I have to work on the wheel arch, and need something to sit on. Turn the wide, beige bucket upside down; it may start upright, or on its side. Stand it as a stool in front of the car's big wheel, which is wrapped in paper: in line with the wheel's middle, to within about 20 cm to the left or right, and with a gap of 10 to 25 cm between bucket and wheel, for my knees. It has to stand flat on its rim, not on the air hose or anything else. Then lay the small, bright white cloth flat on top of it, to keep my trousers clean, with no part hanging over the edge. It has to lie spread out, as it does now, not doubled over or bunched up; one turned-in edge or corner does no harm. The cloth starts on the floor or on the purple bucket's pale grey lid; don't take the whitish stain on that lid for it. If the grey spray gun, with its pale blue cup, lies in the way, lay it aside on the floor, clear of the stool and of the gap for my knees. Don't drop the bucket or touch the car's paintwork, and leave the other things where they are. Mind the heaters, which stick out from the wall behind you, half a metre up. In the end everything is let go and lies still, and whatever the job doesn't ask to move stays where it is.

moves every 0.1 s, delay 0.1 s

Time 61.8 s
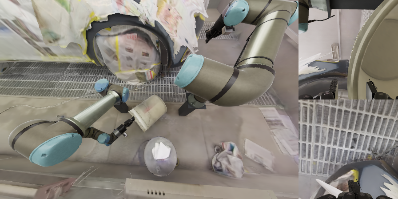C565 R607603420497594533400500490000 L457711298573501568499600499040

R488512496497497500500 L493500493
R489512496497497500500 L493499494
R489512496497497500500 L493499493
R489512496497498500500 L493499493
R490510496497498500500 L494500494
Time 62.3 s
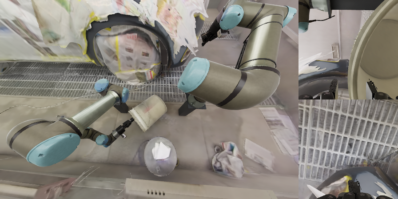C565 R602608418496596529401500486000 L454711295573501568499600499040

R490511497498498500500 L495499495
R489511497498497500500 L497499496
R488512496497497500500 L497498496
R488511496497497500500 L497498496
R488512496497498500500 L496498496
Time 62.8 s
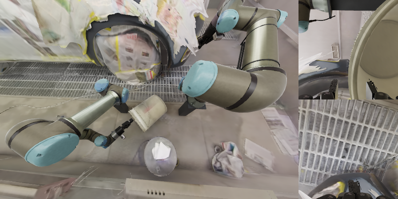C565 R597612417495597525402499482000 L452710294573501568499600499040

R489512496497498500500 L496499496
R490511497497498500500 L497499497
R490511497497497500500 L498498497
R489511497498497499500 L498497497
R488512496497497499500 L498497497
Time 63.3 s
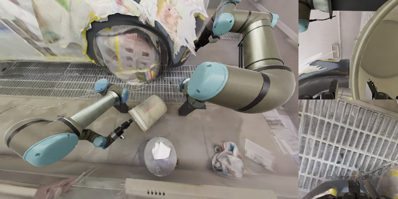C565 R592617415494598520402498478000 L451710293573501568499600499040

R488512496497498500500 L499497497
R488512496497498500500 L499497497
R489512496498498500500 L499497497
R490511497498497500500 L499498497
R490511497497497500500 L500497497498500502500
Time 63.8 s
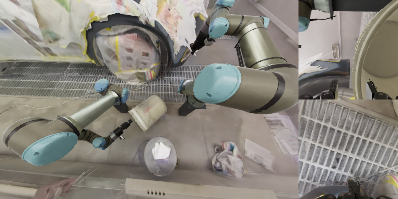C565 R587622413494598516403498474000 L450708292573501568499600499040

R489511497497497500500 L500497497497499503500
R488511496497498500500 L501497497496498505500
R488511497498498500500 L501497498496498505500
R488512497497498500500 L501497498496498505500
R489512497497497500500 L500497498496498504500
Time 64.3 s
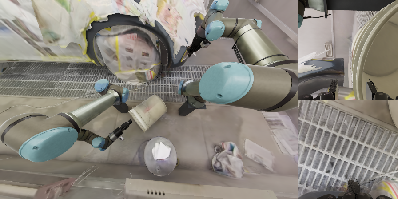C565 R582627412493599512404497471000 L450707290572509569493600494040

R490511496497497500500 L500498498496498504500
R490510496498497500500 L501497499496498504500
R489511497498498500500 L502496499496498505500
R488512497498498500500 L502496498496498505500
R488512497497498499500 L502496498496498505500
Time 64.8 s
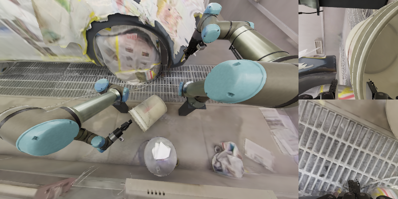C565 R577632410493599508406495467000 L451706290569518571487598488040

R488512496497497499500 L502497498496498505500
R488511497497497500500 L502497499496498505500
R490510497498498500500 L502497498496498505500
R489510497498498500500 L502497499496498504500
R489511496498498500500 L503496498496498505500
